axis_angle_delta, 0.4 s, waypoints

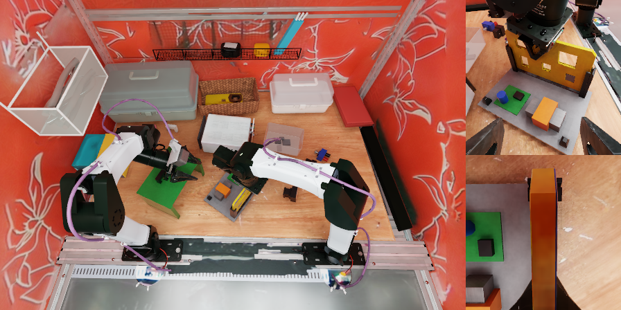R 213 -35 92, 21 -16 -96, -57 -82 1, 7. L 219 151 177, -11 -90 -41, -99 13 -2, 55. Camera -117 12 845, 51 3 -86, 2 -100 -2

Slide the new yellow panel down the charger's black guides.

right position: 0.1 0.3 -0.7; rotation: -0.66 0.48 0.58 0.7; gripper: 0.5
left position: -0.3 -0.1 0.0; rotation: -0.68 0.73 0.08 1.5; gripper: 5.6
